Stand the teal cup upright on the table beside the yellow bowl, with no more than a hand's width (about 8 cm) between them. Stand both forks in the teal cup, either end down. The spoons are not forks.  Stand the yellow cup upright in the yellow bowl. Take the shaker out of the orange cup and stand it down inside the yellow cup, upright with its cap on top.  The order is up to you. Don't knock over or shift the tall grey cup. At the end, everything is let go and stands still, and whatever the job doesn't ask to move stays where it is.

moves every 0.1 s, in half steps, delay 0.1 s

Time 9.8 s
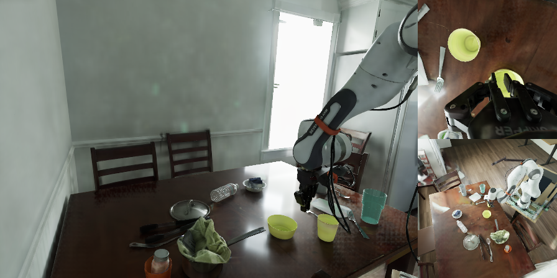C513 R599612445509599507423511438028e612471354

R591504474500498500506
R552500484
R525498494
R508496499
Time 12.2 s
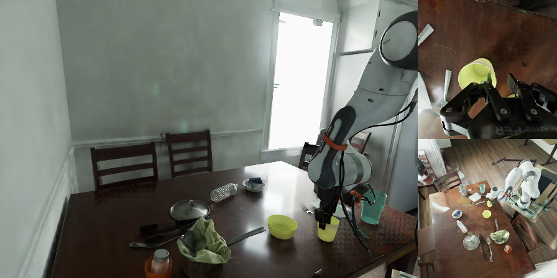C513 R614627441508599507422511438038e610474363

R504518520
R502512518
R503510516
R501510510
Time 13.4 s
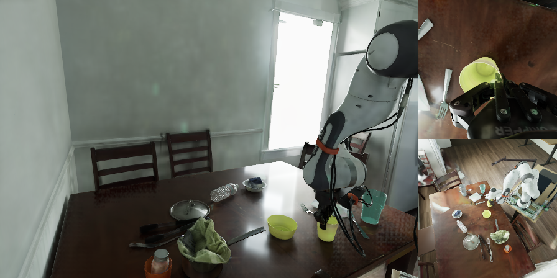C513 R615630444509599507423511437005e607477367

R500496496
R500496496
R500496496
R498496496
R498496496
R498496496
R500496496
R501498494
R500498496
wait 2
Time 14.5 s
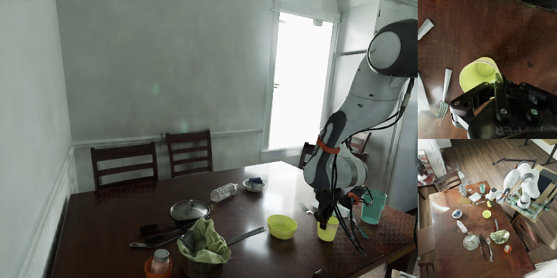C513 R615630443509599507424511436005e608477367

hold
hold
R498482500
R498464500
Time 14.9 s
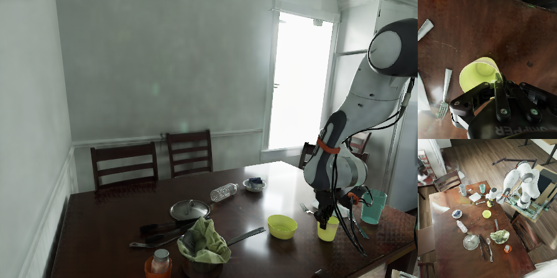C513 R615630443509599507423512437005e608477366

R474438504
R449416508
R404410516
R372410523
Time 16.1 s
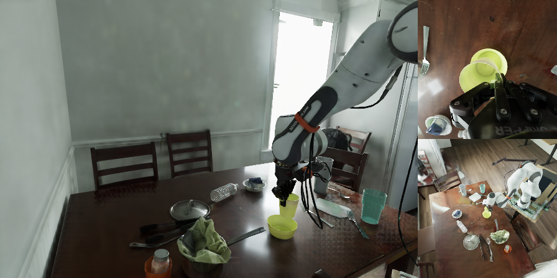C513 R575610449508599509424512436005e604473356

R482524521
R482516517
R483514515
R483514515
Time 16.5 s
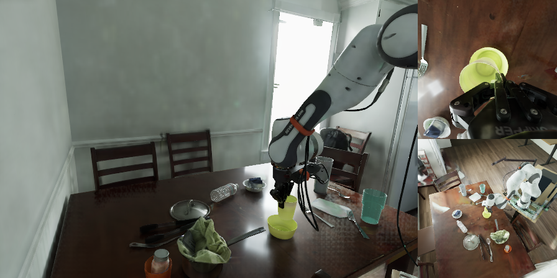C513 R574612450509599508424512437005e602475358

R487514513
R493512509
R499508506
R502502502
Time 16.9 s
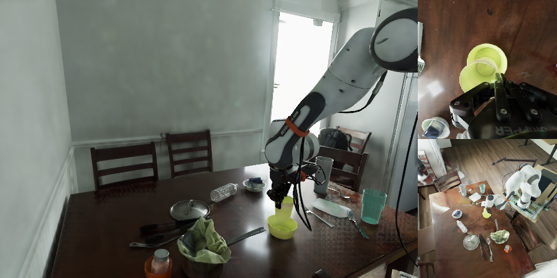C513 R572614451509599508423512438005e600476360

R504498500
R502494498
R500494496
R500494496
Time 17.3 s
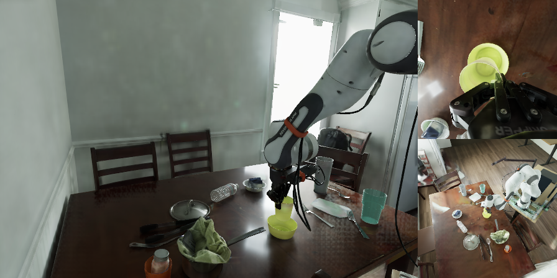C513 R572614452509599507423512437005e599477361

R499496494
R501496494
R501496494
R500496496
R500496496
R500496496
R501498494
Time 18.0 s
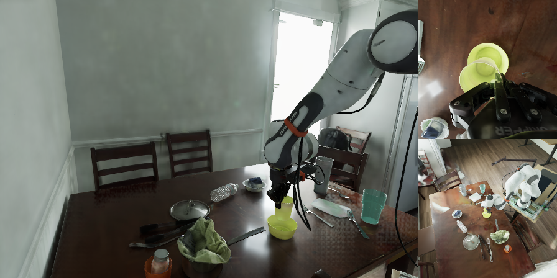C513 R572614452509599507423512437005e599476361

R501500494
R502502496
R502502496
hold
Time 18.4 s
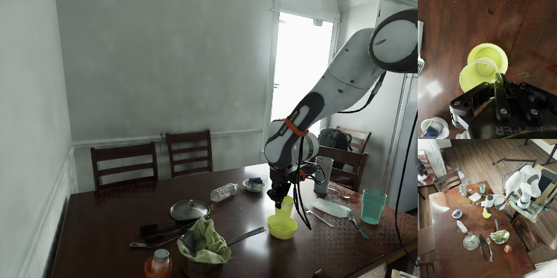C513 R572613451509599507423511437005e600476360

hold
R498516498
R494532497
R494556499
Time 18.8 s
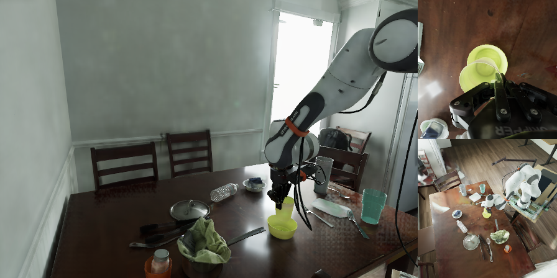C513 R572614450509599506423511437005e599476361

R493576505
R497582512
R501578516
R500568520
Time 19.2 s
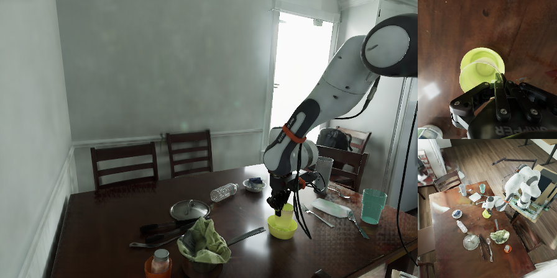C513 R572620448508600505423510437005e597478362

R500556520
R498540522
R496528522
R496518524
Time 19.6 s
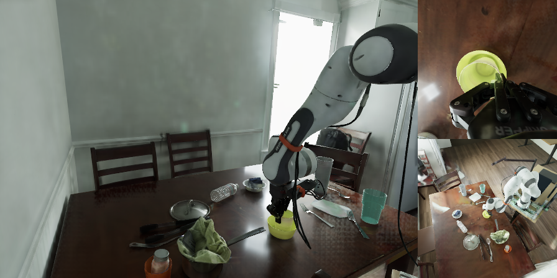C513 R572627448509599505423510437005e594481366

R496514524
R496514524
R496514524
R496514520504500500528
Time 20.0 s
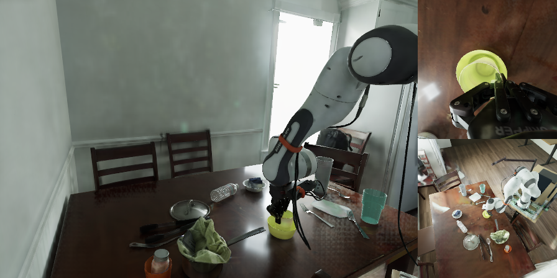C513 R572628448509599506423510437005e594481366

R497512516502500500527
R497508510500500500525
R498504504500500500516
R500500502500500500506
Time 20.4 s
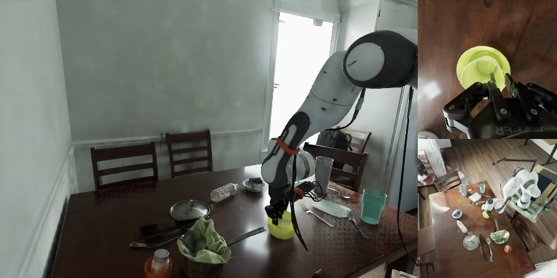C513 R572630451509599507423511437029e592483368

hold
R500496496
R500496496
R500496496
R500496496
R500496496
R500496496
R500496496
R500496496
R500496496
R500496496
R500496496
R502498496
R503500494
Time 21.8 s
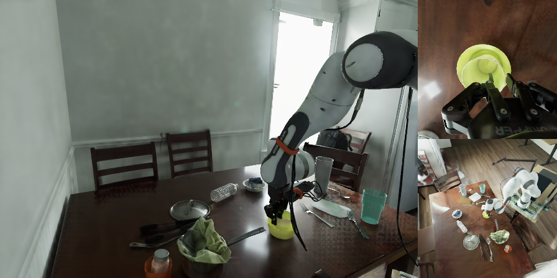C513 R571630451509599507423511437033e592483368

R503500494
R503500494
hold
hold
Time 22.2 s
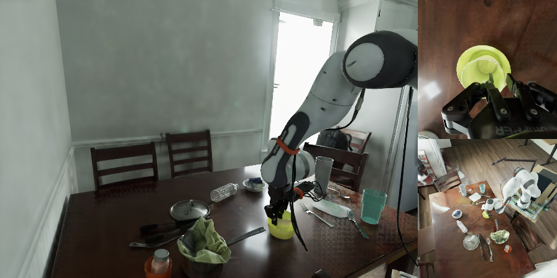C513 R572630451509599507423511437033e592483368

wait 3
R498486500
R498472500
R492442495
R489418489
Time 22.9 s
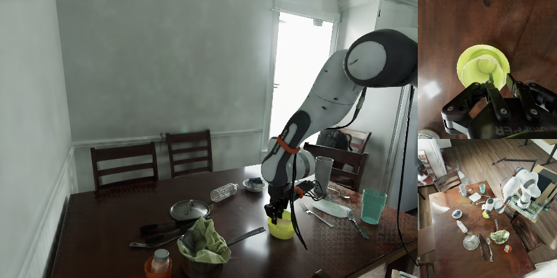C513 R571628451508599507423511437033e593482367

R464400471498498498500
R442394455498498498500
R411404434498494500500
R392416422498490500500
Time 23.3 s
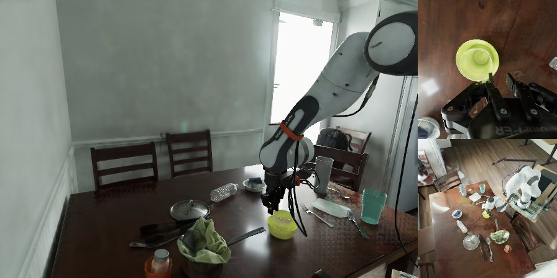C513 R564615448507600507425510435033e598477360

R379434415496488500509
R373446415496488498509
R369458416496488498512
R366464424498488498505
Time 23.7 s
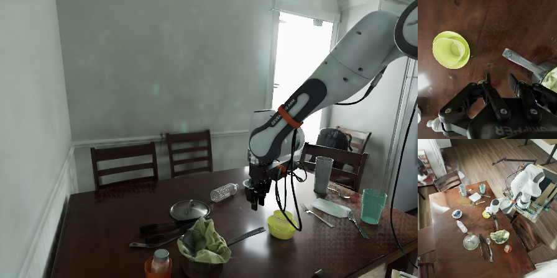C513 R547605436504600506429507430042e601473352

R362470430498488498510
R359474431498488498505
R355480431496488498510
R351488433496488498505
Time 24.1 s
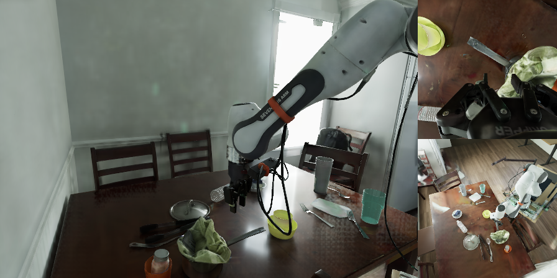C513 R524599420502600505436505423052e598473348

R347500432494490497509
R343508434494490497505
R339518434494490497509
R337522433494490497505
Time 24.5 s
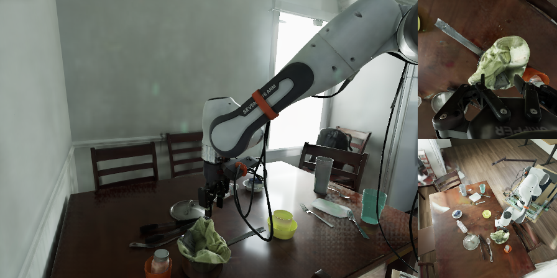C513 R504596408500600503443503418062e592475347

R337532433494492497505
R339538436494492495500
R360548448494496495500
R377556459496498496500
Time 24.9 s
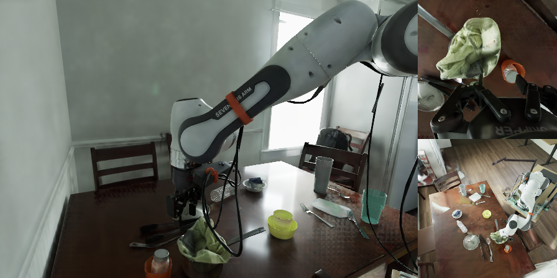C513 R483597395499600502449501414068e581480347

R412560478
R439558491496504496500
R462544501496506496500
R475530506498506496500
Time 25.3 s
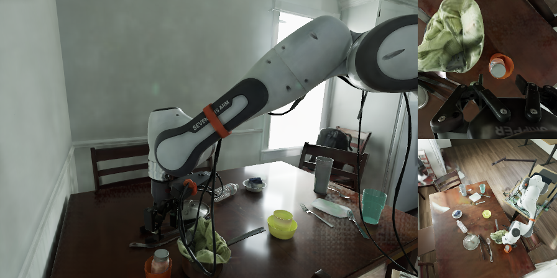C513 R471603390499600501451500413068e573487348

R481518506498506498500
R484514505
R486514505
R488514503
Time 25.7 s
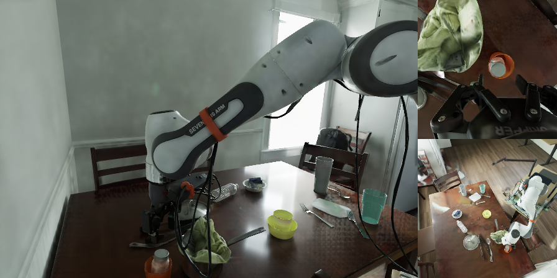C513 R470604390499600501451500413068e571488348

R490514503
R492512503
R494508503
R498502502
